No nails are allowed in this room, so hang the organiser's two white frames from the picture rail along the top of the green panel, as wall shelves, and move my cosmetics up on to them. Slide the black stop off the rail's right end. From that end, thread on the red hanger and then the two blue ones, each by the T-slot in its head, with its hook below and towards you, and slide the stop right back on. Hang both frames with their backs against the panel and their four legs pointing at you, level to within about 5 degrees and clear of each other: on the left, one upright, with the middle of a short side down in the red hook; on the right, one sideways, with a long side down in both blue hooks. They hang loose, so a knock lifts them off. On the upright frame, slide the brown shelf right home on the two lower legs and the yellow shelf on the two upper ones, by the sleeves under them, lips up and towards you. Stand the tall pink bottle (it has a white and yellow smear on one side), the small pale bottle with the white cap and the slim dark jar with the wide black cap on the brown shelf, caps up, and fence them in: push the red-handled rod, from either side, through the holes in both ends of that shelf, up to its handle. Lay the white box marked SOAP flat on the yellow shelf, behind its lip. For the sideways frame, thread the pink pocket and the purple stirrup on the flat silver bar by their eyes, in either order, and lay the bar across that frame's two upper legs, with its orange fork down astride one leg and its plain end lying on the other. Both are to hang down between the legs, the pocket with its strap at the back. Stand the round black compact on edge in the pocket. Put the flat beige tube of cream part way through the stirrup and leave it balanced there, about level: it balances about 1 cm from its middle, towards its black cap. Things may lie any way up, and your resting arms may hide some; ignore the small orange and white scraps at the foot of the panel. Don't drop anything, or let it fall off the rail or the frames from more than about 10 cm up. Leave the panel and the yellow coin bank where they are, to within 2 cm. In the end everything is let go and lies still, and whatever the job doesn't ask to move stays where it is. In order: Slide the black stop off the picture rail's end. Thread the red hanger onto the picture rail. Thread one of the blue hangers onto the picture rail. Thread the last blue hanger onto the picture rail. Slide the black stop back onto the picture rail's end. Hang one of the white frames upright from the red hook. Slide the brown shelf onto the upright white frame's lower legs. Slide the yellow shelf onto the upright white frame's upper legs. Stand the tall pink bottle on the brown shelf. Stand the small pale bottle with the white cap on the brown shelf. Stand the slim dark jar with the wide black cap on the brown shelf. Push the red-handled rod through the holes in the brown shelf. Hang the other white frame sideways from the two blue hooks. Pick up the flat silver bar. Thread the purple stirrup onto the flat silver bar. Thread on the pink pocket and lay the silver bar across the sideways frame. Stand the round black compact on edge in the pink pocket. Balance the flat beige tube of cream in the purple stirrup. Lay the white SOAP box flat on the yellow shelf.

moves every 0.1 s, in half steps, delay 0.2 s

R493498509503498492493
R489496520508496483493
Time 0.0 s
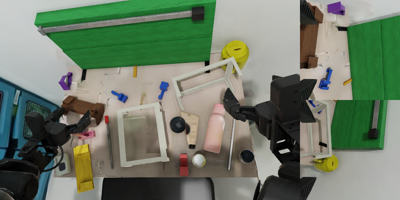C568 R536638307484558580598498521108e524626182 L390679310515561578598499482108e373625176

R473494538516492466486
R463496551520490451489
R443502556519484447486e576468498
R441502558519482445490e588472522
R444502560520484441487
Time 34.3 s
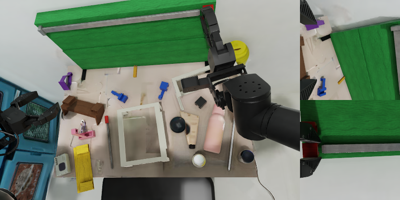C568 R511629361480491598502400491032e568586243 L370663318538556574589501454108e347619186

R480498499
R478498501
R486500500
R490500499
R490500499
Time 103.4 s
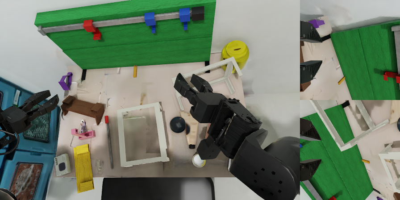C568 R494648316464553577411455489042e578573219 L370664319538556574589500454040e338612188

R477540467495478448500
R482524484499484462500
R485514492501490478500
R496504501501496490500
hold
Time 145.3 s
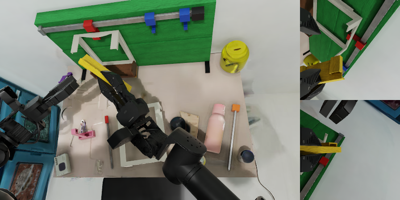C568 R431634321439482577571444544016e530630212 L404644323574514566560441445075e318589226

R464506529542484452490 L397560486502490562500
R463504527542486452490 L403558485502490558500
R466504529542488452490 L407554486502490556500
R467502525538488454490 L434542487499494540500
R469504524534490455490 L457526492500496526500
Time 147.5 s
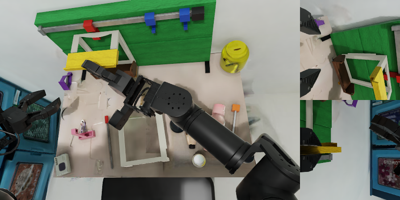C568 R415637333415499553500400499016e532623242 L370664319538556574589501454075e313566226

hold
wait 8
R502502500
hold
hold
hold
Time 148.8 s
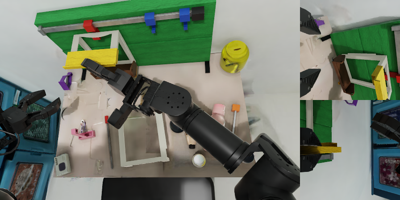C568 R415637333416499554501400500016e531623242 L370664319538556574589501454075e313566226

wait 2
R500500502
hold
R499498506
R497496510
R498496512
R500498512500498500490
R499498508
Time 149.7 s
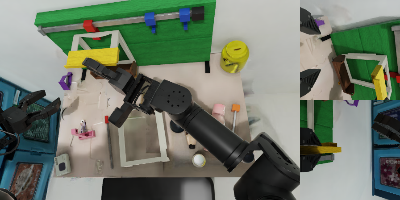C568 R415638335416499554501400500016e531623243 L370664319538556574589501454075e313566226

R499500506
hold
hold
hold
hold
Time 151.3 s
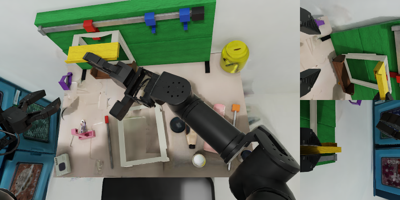C568 R415638340415499553501400500016e529621247 L370664319538556574589501454075e313566226

R500500518
R500500516
R502500518
R502500512
R500500512
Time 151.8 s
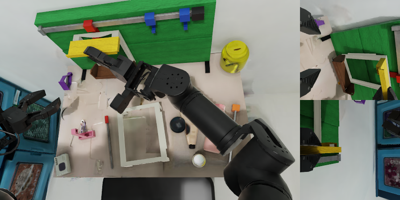C568 R415638345415499553501400500016e526620251 L370664319538556574589501454075e313566226

R500500512
R502500512
R501500510
R501500508
R501500504
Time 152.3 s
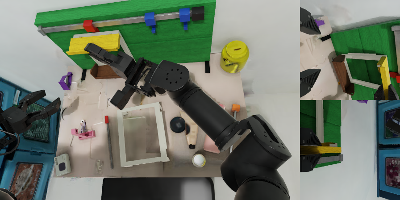C568 R415638348415499553501400500016e525619253 L370664319538556574589501454075e313566226

hold
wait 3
R500500502500500500518
R500500502500500500518
R507500495500500500515
R513500488500500500506
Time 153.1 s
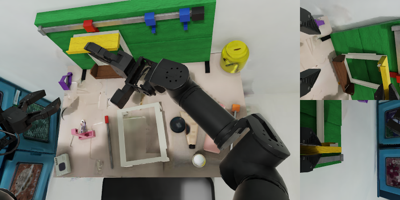C568 R415638349415499553501400500022e525619253 L370664319538556574589501454075e313566226

R530502480
R541502472
R548504469
R550502465
R551504461495498495506
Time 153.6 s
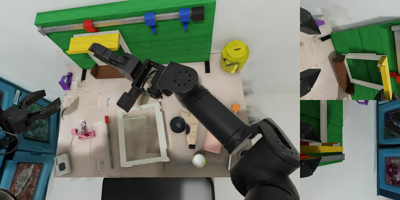C568 R422638345415499553501400500032e531619249 L370664319538556574589501454075e313566226

R553508459493496491506
R564518449485494478512
R575530439475490465510
R590532433470486460513
R600538434470486456509
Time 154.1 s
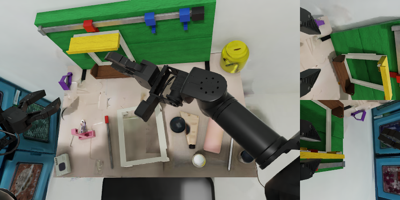C568 R436641335415515550488401510041e546614242 L370664319538556574589501454075e313566226

R607540439472486453513
R607540443472486455509
R610544449474486457512
R610548451476484459509
R611554455476486459512
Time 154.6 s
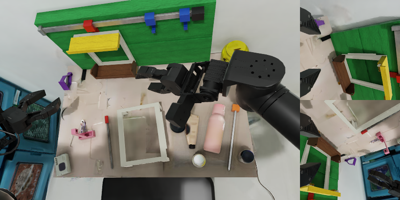C568 R463653319425560529449421532058e563599238 L370664319538556574589501454075e313566226

R611556459477486461509
R609558457477486461512
R610560461477486461509
R606562460477484461513e485510522
R602566462476482459510e477518525
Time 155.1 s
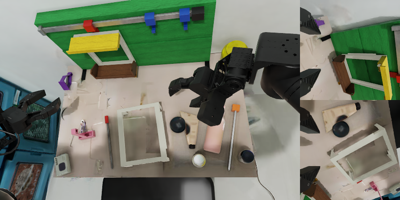C568 R492669306451587503420454538074e566592241 L370664319538556574589501454075e313566226

R590566462479482462511
R584566464479484462507
R565552473484488470500
R538536483489490481500
R519518491495494491500
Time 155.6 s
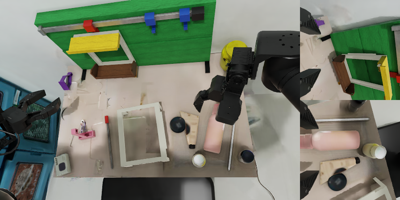C568 R517686296486597479405493530089e561595247 L370664319538556574589501454075e313566226

R506506497
hold
hold
hold
R499506496
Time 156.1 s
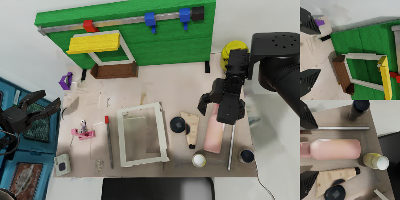C568 R520689295493597475404499527089e558596250 L370664319538556574589501454075e313566226

R499512494
R497530490
R498542486
R496550482
R496552482
R496544482
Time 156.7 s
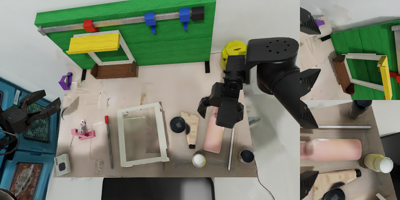C568 R520695293493597476404500527089e557598250 L370664319538556574589501454075e313566226

R496536484
R497522490
R497512492
R499506496500498502483
R499506496500498502483
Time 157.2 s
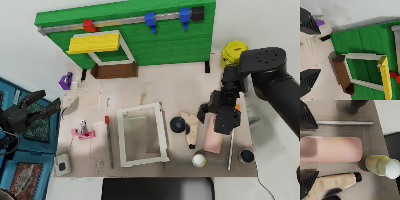C568 R520704291493597476404500527089e554602250 L370664319538556574589501454075e313566226

R499504496500500500460
R497502496500500500460
R500502498500500500460
R502502498500500500460
R502502498500500500460
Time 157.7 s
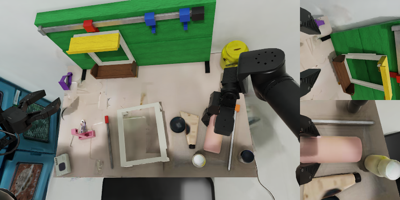C568 R519705290493597476403499526043e554602250 L370664319538556574589501454075e313566226

R502500498500500500460
R502490498500500500460
R500480498
R490456503506498501490
R485440506512496502490
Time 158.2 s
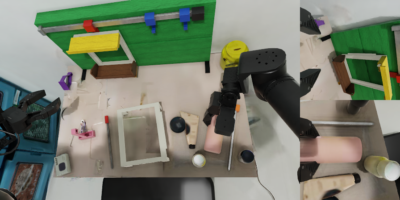C568 R520704290493597476403500526043e555601249 L370664319538556574589501454075e313566226

R469424510523492503490
R457418512529488504490
R437410513535484505490
R423410514539484505490
R405414515541482507490
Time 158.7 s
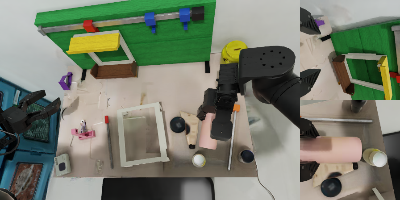C568 R511684294492600496402493518043e565594241 L370664319538556574589501454075e313566226

R399420516541482507490
R391430517539484507490
R388438519539484507490e478540501
R380446520537484507490e463556509
R376452523537484507490
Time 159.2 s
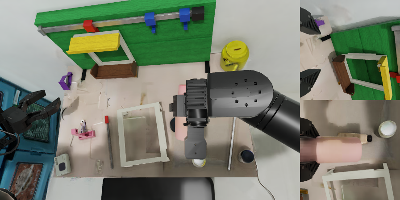C568 R486665300487594532401486500043e565595238 L370664319538556574589501454075e313566226

R374460525537484507490
R374468527537484507490
R375476533537484507490
R374482535538482509490
R379492545539482507490
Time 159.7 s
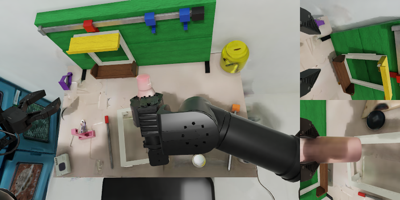C568 R456656309477576561403486481043e552609242 L370664319538556574589501454075e313566226

R386502550541484505490
R393512559541484507490e432540505
R398522564541482507490
R421536569539484505490
R433542572539486503490
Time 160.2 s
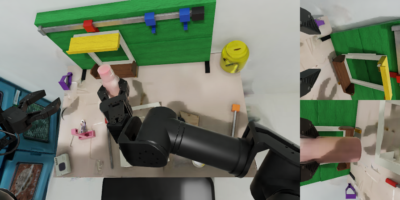C568 R430655324464549579407491463043e536619245 L370664319538556574589501454075e313566226

R459534558529490502490
R473524538516492502490
R489508522510498501490
R497498506
R498494500
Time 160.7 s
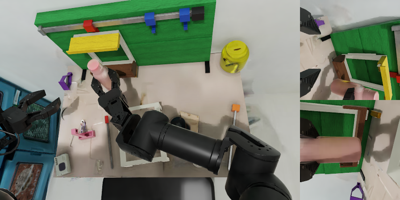C568 R417663337454527585412500453043e525623247 L370664319538556574589501454075e313566226

R498494500
R498494500
R498494500
R498494500
R498494500
R498496500
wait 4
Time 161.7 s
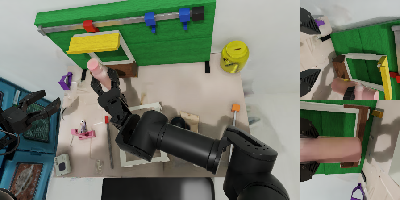C568 R417663338454525585412500453043e524623247 L370664319538556574589501454075e313566226

R501500508
R502500516
R503500536
R503498550
R506498560
R505498556
R503498540
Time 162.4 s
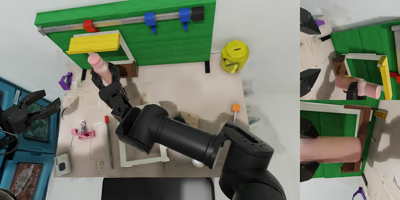C568 R417664345454526585412500452043e522622249 L370664319538556574589501454075e313566226

R502500532
R500504530
R504502530
R503500520
R502504514
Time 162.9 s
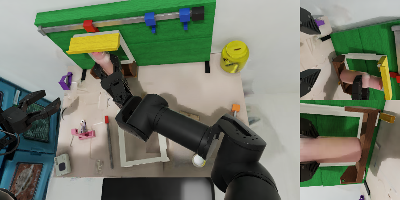C568 R418664354454525585412500453043e518621253 L370664319538556574589501454075e313566226

R500508512
R500508512
R501504508
R501506506e499492510
R501510506e497492510
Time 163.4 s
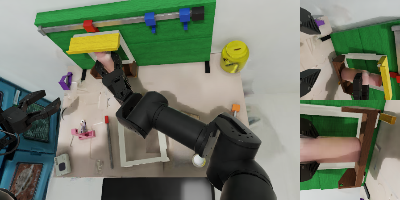C568 R418666357454526585412500453043e516621254 L370664319538556574589501454075e313566226

R503508504
R500504502
R498502502
hold
hold
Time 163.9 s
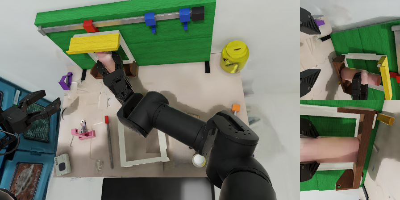C568 R418668357455525585412500453043e516620255 L370664319538556574589501454075e313566226

hold
hold
R500502500500500500534 L517502492500504500500
R502500500500500500534 L532506484500506500500
R505500491500500500530 L568512467500512498500
R510498485498500498514 L595516453500518498500
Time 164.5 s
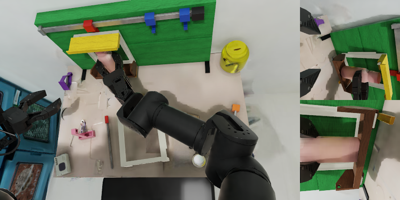C568 R418667358454525585412500453054e516620255 L372664318538556574588502453075e313567226

R518500469 L610516445499522496500
R522496457 L613516442499522496500
R527498448498500502500 L615516442501522496500
R529496448497502504500 L617516442501522496500
R540500454486508514500 L615518442500522498496
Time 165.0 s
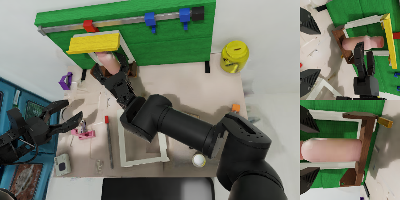C568 R421664352454525586412500453076e522620253 L396668305552555566578501438075e314576225

R547500459477512525500 L615514442500522498500
R563500471471520538500 L618512444501522496500
R569502475466524545500 L618512444499522496500
R573502474464526547500 L618514444499522496500
R573500474464526549500 L618510444501524496500e544580482
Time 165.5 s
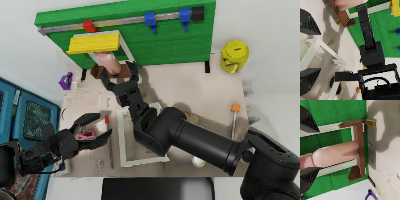C568 R433662343458529586411471466076e533621243 L426673290565554554564501423072e319593223

R575498472466526549500 L617514442499524496500e550580481
R577498471466528549500 L614512446499520496500
R577496469466528549500 L614514444502522498495
R579494469468530549500 L613516442502522498495
R581494469468530549500 L613516442500522498495
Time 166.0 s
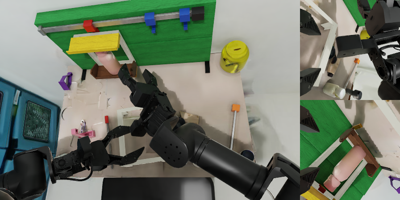C568 R451660337463538585431428503076e544621228 L456677275576552540546500411072e331612220

R580494467468530549500 L615518440500524498500
R583490469470532546500 L608516445500522498500
R583490469470532548500 L602516448500520498500e577548504
R582492467472532548500 L576512464502516500500e560534498
R587492468472534546500 L549510475500510500500
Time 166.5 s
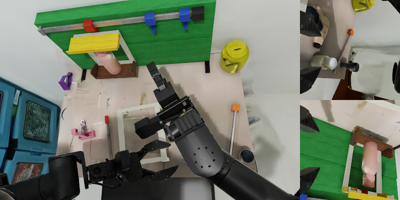C568 R472657331468546582476412540076e552617213 L484681261583550524528500404067e348627223

R585492468472534548500 L520508487
R587490470474534548500 L508502497
R591494470474536548500
R591496470476536548500
R593502471476536548500
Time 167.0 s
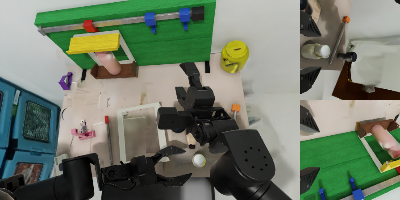C568 R495655323470554579536430561076e555612195 L493683256584550519522501402067e357631223

R593506471476538548500
R592510476478538549500
R588516476479536551500e450514456
R588528478480536549500e454516472
R582534481482534545500
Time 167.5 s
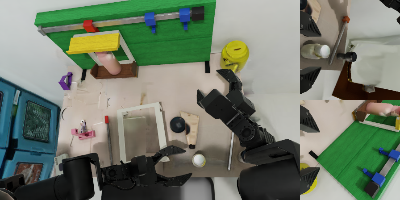C568 R515656317469556577576466555076e546614180 L493683256584550519522501402067e357631223

R559532486486524534500
R540520497493516521500
R518510500497508510500
R506502499
hold
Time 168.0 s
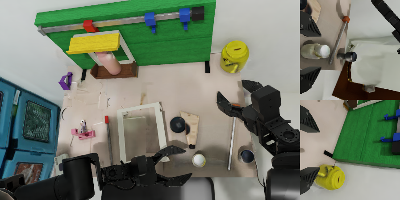C568 R530663313469556577592499538076e537618177 L493683256584550519522501402067e357631223

hold
hold
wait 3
L504502499
L508506501
L519512504
